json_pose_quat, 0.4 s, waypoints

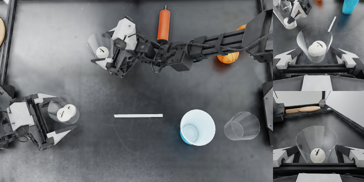R 202 114 51, 31 86 -41, 94 -34 0, 81. L 4 202 39, 38 -82 -43, -91 -41 -2, 80. Camera -156 -1 809, 28 1 -96, -1 -100 -1
{"right": {"position": [0.202, 0.114, 0.051], "rotation": [0.313, -0.688, -0.482, -0.443], "gripper": 0.081}, "left": {"position": [0.004, 0.202, 0.039], "rotation": [0.281, 0.708, -0.465, 0.451], "gripper": 0.080}}

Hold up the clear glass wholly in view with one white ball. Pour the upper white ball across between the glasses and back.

{"right": {"position": [0.197, 0.114, 0.045], "rotation": [0.312, -0.689, -0.486, -0.437]}, "left": {"position": [0.007, 0.202, 0.042], "rotation": [0.284, 0.713, -0.450, 0.456]}}
